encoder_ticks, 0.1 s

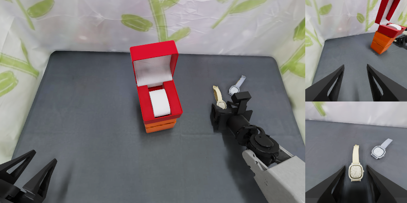R joints 2 -35 24 90 -40 -17 -14, 589 -281 14, 83 9 -55, 11 -99 0, 55. L joints -34 50 -9 -126 38 11 -11, 412 233 169, 85 -35 -40, -38 -93 0, 57. Torso joints -240. Base. Camera 389 -18 552, 38 -2 -92, -3 -100 1
2070,1648,2324,3072,1591,1852,1884,55,1664,2616,1941,617,2477,2170,1926,57,-240,0,0,2048

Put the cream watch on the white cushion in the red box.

2069,1649,2325,3070,1592,1854,1886,49,1664,2616,1941,617,2477,2170,1926,58,-240,0,0,2048
